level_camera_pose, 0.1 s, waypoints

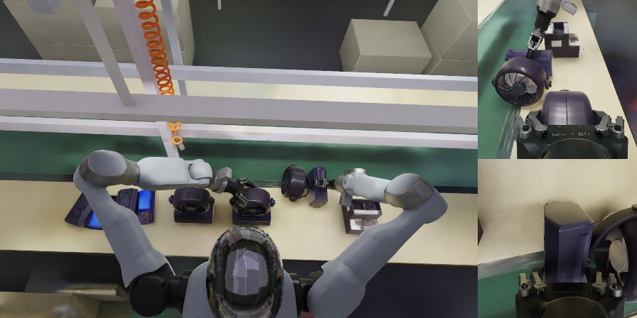R 417 1254 608, -22 88 41, -96 -27 7, 65. L 98 1127 488, 76 65 -1, -2 0 -100, 79. Camera 1341, 2 86 51, 100 -2 0
R604814402478588541404473507065 L525782372576565499498500400079

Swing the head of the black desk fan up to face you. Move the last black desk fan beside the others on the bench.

R604814401478588541404472508025 L524783372576566499499500400037
